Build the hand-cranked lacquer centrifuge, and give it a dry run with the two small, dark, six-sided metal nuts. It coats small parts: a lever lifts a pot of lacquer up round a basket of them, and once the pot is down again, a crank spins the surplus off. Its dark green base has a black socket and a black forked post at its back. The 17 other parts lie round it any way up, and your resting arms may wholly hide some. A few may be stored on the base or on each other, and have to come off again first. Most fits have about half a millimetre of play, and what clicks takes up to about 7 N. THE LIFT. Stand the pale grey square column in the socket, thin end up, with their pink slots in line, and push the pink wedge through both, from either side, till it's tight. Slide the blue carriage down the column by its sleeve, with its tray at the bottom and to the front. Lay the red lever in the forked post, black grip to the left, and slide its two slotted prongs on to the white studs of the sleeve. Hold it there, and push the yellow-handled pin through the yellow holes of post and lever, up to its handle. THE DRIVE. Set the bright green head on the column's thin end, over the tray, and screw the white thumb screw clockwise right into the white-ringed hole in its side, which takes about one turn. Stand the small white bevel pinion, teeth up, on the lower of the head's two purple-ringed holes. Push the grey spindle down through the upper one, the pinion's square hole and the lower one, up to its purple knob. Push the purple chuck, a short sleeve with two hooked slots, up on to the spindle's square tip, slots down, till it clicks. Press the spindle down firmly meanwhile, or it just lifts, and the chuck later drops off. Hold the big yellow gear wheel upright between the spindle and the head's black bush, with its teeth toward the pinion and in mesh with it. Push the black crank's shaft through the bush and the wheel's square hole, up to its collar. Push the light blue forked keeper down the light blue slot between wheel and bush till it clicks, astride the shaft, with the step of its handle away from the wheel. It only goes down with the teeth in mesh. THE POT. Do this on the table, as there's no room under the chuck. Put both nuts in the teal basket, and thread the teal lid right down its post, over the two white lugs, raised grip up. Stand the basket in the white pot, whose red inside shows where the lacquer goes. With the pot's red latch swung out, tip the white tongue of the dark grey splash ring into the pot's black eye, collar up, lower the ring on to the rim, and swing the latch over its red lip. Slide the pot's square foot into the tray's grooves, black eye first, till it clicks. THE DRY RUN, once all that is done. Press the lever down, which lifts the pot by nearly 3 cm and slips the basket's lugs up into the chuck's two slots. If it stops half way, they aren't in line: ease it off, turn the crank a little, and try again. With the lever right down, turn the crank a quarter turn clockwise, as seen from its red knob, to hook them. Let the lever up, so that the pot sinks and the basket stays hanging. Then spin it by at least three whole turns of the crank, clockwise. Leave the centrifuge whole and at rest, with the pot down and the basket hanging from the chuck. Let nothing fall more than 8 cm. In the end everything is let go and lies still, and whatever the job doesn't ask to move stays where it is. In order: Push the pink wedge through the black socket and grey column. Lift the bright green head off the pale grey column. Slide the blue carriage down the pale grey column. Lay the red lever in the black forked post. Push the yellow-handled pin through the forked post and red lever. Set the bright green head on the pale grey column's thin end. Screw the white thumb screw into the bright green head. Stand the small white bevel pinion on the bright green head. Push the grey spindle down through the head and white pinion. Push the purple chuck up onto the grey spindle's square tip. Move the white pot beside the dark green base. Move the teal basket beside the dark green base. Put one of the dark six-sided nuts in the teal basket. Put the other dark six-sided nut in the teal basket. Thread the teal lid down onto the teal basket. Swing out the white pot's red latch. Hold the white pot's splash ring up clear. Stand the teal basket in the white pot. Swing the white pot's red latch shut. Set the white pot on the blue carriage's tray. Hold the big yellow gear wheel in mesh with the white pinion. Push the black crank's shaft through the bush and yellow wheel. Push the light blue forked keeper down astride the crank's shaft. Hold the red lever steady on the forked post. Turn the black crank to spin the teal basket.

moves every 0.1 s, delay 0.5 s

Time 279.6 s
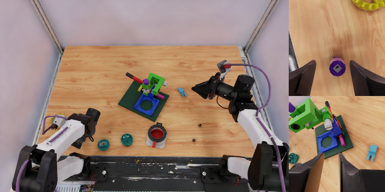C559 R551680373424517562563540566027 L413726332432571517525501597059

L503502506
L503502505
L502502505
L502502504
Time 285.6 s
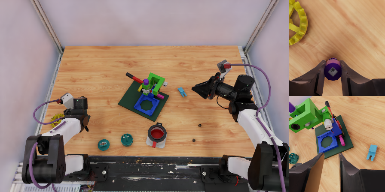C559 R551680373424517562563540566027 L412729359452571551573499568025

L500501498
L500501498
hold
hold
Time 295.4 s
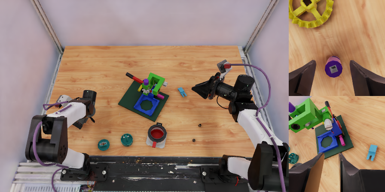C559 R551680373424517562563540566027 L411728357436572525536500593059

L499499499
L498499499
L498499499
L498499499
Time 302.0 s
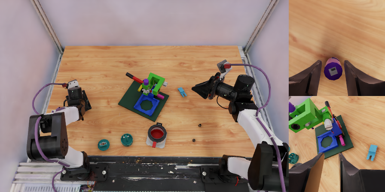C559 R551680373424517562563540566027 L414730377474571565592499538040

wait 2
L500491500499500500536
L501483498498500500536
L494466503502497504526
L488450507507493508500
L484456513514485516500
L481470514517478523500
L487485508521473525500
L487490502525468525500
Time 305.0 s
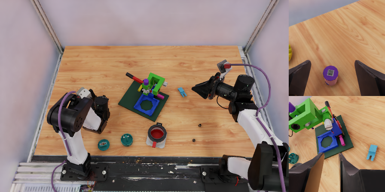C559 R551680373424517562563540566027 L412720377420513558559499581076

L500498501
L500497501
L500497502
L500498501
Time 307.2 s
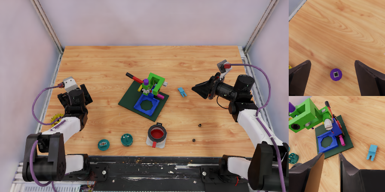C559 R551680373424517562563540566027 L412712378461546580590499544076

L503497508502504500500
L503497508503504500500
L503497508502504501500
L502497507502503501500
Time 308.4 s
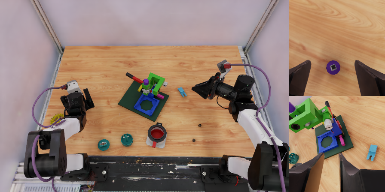C559 R551680373424517562563540566027 L414719378469551580593500536076

L500510500500501500483
L500515500500502500487
L501519498
L501515497
L501511498
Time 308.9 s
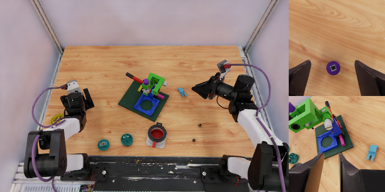C559 R551680373424517562563540566027 L414718378468550581593500537066

L501509499
L501511498
L501514497
L501513497
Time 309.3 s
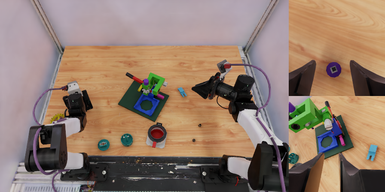C559 R551680373424517562563540566027 L414723378469551580594500535059

L501512497
L501509496
L501506496
L501504497
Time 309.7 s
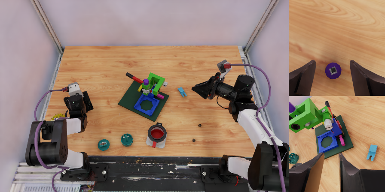C559 R551680373424517562563540566027 L414725379470550581594500535059

L501504497
L501505496
L501505495
L501504497
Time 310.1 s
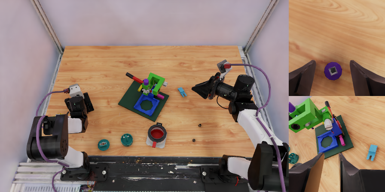C559 R551680373424517562563540566027 L414727379469550581594500535059

L501502498
hold
hold
L500500500501501500460
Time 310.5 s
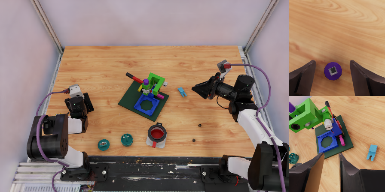C559 R551680373424517562563540566027 L414728378470550581594500535059

L500500500501501500460
L500500500500501500463
L500500501500500500486
L500500501500500500486
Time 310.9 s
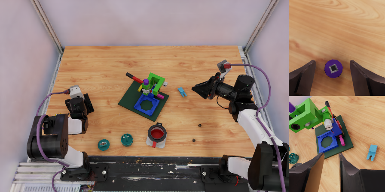C559 R551680373424517562563540566027 L414728378470550581594500535059

L499500501500500500486
L499500500
L500500500
hold
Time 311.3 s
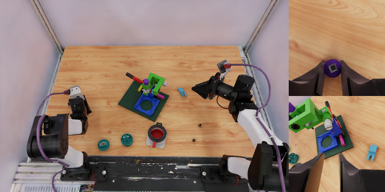C559 R551680373424517562563540566027 L414728378470550582594500534025

hold
L500495499498500500490
L501489498497500500490
L498475499497496499490
L494461503499492499490
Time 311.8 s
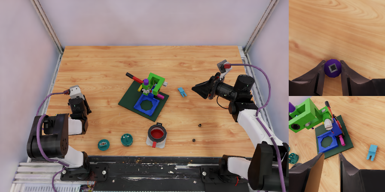C559 R551680373424517562563540566027 L414728378471550582594500534025

L497461513498480496490
L501471519496468493490
L511490520494462494490
L515502515493459496490
L515511507496462501490
L514510505501466505490
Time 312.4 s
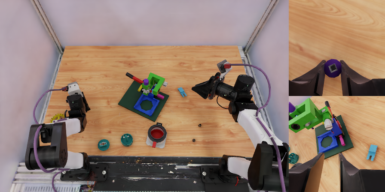C559 R551680373424517562563540566027 L413718380467549581592499538025

L506517498502475506490
L500523494502482506490
L493521491501488505490
L491516493501491505490
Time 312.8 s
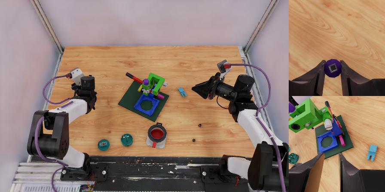C559 R551680373424517562563540566027 L423716393448555566577496564025

L492507495502493504490
L493501495502495504490
L494498495502495503490
L494497495502496503490
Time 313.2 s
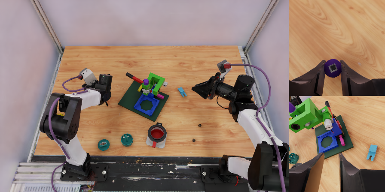C559 R551680373424517562563540566027 L426723393439554558568499573025

L495497494501496504490
L495498494501496504490
L495498495501497503490
L496499495500498502490
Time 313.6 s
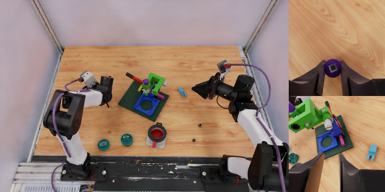C559 R551680373424517562563540566027 L425725393437553557566499575025

L498499497
L500498499
L501498500
hold
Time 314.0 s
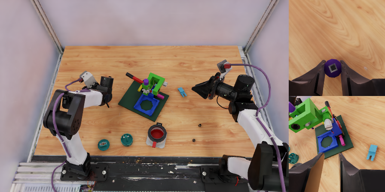C559 R551680373424517562563540566027 L424725392435551556564499577025

hold
hold
hold
L501502500
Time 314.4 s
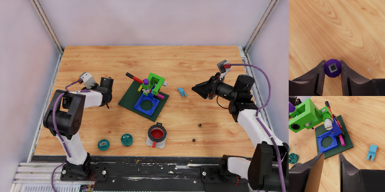C559 R551680373424517562563540566027 L424725391433551555563500577025

L501505501
L501506501
L501509501
L501512501
L501513501
L501512501
L501510501
L502508501
L501508501
L501508501
L501507500
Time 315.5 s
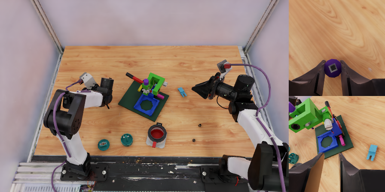C559 R551680373424517562563540566027 L424726391433551555563500577025

L501505500
hold
hold
L501500500500500500516
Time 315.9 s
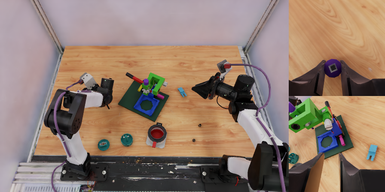C559 R551680373424517562563540566027 L424728391433551555563500577025

L500501500500500500516
L500501500500500500515
hold
hold
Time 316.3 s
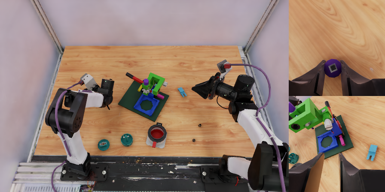C559 R551680373424517562563540566027 L424728391433550555563499577025

hold
hold
hold
hold
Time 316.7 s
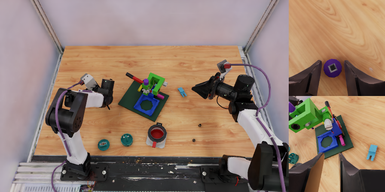C559 R551680373424517562563540566027 L424728391434550555564499577040

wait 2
L499490499499500500536
L497480497498500501536
L499466502502502503525
L502450509507505504500
L505452514513508508500
L506462514516511513500
L505475506516511516500
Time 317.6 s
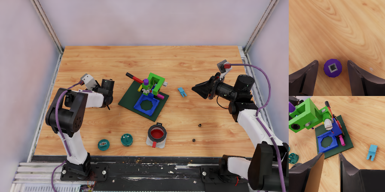C559 R551680373424517562563540566027 L424729391433551554564501577075

L503479501516510517500
L501473502517507515500
L501470503518505513500
L501481504515503509500
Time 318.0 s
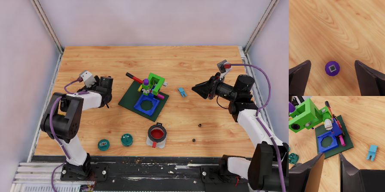C559 R551680373424517562563540566027 L425719393435544562568497573076

L502494504511502506500
L501503505507501503500
L502506504504500502500
L502500504504500501500
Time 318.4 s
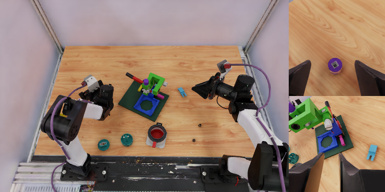C559 R551680373424517562563540566027 L425718390436526573576501565076

L502496504504500500500
L502493503503501500500
L501494502
L501495502
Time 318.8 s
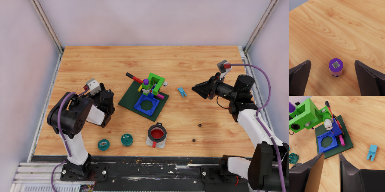C559 R551680373424517562563540566027 L425721390436520574576502565076

L501495502
L501495502
L501496502
L501497502
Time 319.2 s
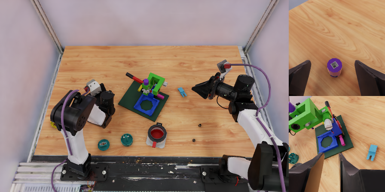C559 R551680373424517562563540566027 L425721390436519574576500565076

L501497502
L501497502
L501498502
L501498502
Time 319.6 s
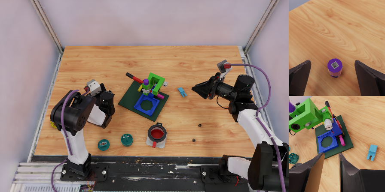C559 R551680373424517562563540566027 L425720390436518575576501565076

L501498502
L502498502
L502498501
L501499501
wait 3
L499506501500500500483
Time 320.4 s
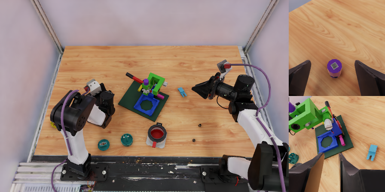C559 R551680373424517562563540566027 L425720390436518575576500565076

L498512502501499500483
L498518502501500500487
L498523502
L498518501
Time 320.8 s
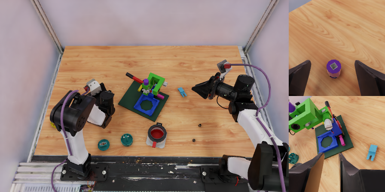C559 R551680373424517562563540566027 L426720390437518575577500564076

L498513501
L498511501
L497514500
L497516499
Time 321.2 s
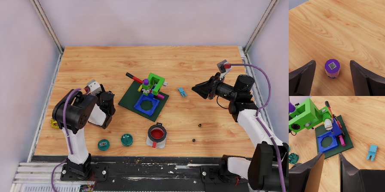C559 R551680373424517562563540566027 L426723391437518576577499564059

L497515499
L497515500
L497512500
L497509500
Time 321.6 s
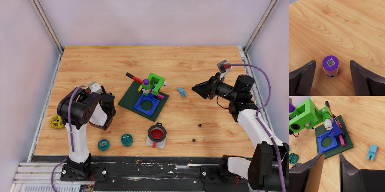C559 R551680373424517562563540566027 L426725391438517576577498564059

L497506500
L497505500
L497506500
L497506500
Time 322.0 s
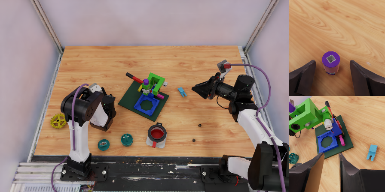C559 R551680373424517562563540566027 L426729391438517576577499564059

L497506500
L498504500
L499502500
hold
